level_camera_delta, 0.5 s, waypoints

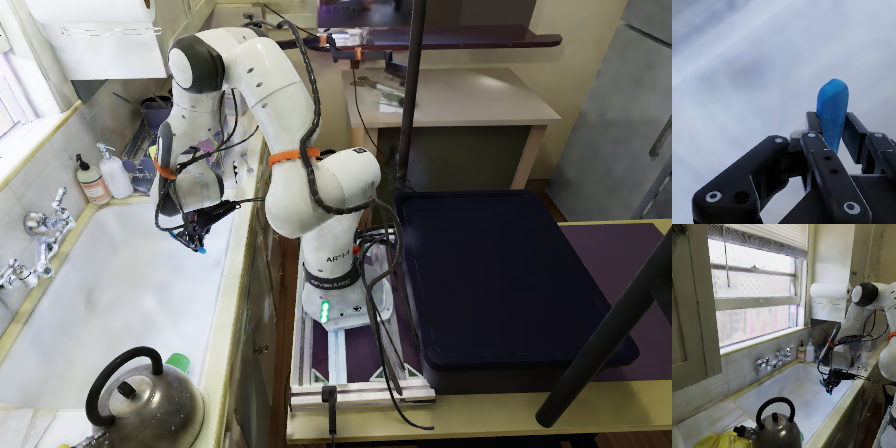R -446 905 908, -13 99 -8, -49 -13 -86, 20. Camera 852, 0 67 75, 100 0 0

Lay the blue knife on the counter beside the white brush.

R566409514480575517480
